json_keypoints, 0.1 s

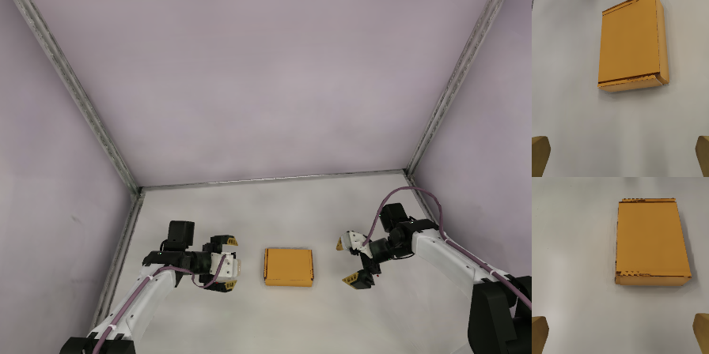R 297 -155 138, 5 78 -62, 100 -8 -2, 90. L 321 155 146, 27 -71 -66, -89 9 -45, 90. Camera -41 63 884, 68 -2 -73, -7 -100 -3
{"right": {"points": [291.4, -248.3, 213.4, 242.4, -150.4, 139.5, 352.4, -159.1, 137.5]}, "left": {"points": [288.8, 239.4, 225.2, 272.1, 159.7, 121.4, 369.3, 149.9, 171.3]}}

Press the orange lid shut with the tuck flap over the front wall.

{"done": true}
